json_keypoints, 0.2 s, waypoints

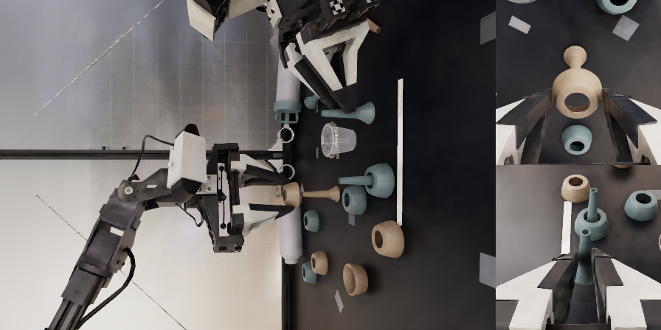R 24 -51 53, 0 93 -37, 100 0 0, 9. L 162 58 80, 0 0 -100, -50 87 0, 36. Camera -311 7 198, 99 2 -14, -14 0 -99
{"right": {"points": [23.6, -162.6, 96.7, 9.3, -50.9, 52.6, 38.4, -51.0, 52.7]}, "left": {"points": [161.6, 57.3, 199.9, 147.5, 81.9, 80.0, 175.5, 33.6, 79.8]}}

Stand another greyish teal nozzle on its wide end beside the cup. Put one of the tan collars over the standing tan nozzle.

{"right": {"points": [22.6, -159.0, 96.4, 12.2, -46.9, 53.8, 32.2, -46.8, 53.9]}, "left": {"points": [161.4, 57.6, 200.4, 149.9, 77.2, 80.3, 173.3, 36.9, 80.5]}}
